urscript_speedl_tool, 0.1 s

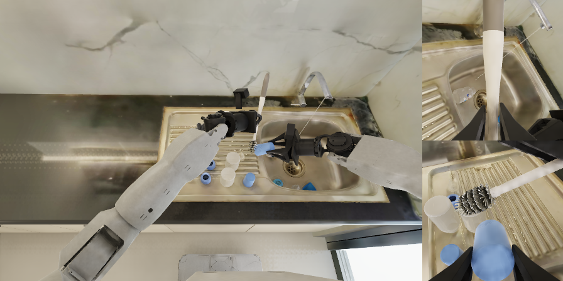R 212 651 342, -81 53 27, 31 0 95, 38. L 164 594 428, 73 47 50, 68 -57 -47, 14. Base. Head 0 60. Camera 812, 0 87 49, 100 0 0

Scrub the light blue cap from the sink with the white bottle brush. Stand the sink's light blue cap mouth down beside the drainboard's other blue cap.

speedl(in_tool([0.000, 0.000, 0.000, 0.00, 0.00, 0.00]), a=5) # right
rq_move(255) # right
speedl(in_tool([0.020, 0.001, 0.015, 0.00, 0.05, 0.01]), a=5) # left
rq_move(255) # left
set_base([0.000, 0.000, 0.00])
set_head([0.00, 0.00])
